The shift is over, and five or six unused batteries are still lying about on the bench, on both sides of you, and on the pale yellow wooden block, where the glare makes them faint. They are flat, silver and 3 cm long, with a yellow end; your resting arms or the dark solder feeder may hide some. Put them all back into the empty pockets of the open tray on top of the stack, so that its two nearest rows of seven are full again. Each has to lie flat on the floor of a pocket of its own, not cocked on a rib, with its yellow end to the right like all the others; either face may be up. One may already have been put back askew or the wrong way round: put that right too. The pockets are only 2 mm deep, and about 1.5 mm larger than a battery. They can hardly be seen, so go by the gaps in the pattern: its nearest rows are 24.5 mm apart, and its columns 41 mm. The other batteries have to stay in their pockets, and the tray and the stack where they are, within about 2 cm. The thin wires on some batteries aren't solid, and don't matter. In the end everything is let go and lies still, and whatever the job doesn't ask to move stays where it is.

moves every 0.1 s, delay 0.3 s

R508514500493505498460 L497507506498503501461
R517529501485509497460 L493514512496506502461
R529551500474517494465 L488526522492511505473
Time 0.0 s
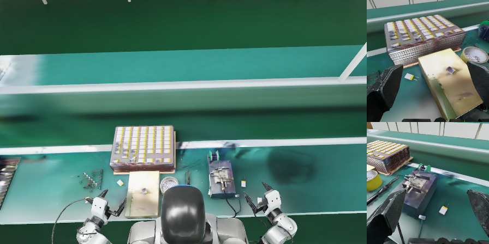C556 R569721316457528586590503544083e558726255 L435722317532532589594503466082e448730252

R537564499468521493485e513488492 L485534528490514507492e468484514
R539569496466523491494e513490497 L483541533488515508500e465481520
R536567494467521491500 L484544534487514507500
R526556494476516493500 L487544534487513507500
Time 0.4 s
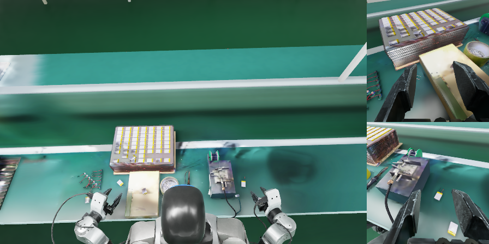C556 R575732316470547583595507530038e560725254 L433727322538538584591503458044e443728255

R519545495483511494500 L487545531485512509500
R510525497492506496500 L490541525486510508500e482483537
R505511499497503498500 L491538521488509507500e487483535
R503501501 L494530513492506505500
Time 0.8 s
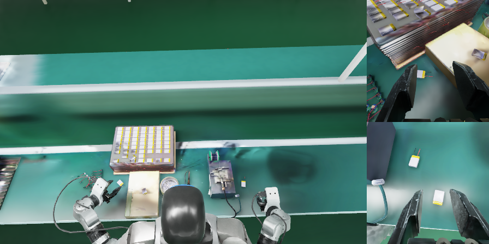C556 R585752314492575566600506506035e563723254 L428742334547553570582504442044e433723266

R503498501 L497523509496503502500
R502498501 L497512502498501502500
R502497501 L498503503
R502497501 L499497503
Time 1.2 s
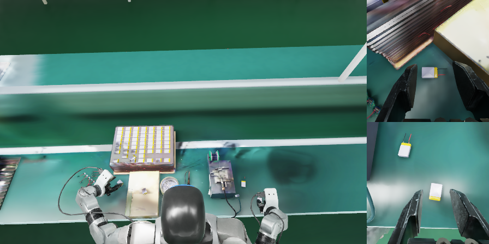C556 R586757313495579562600505502035e563724255 L426755340550565557575500434044e429719278

R502498501 L499495504
R501498501 L499494505
L499494505503500501500
L499495504
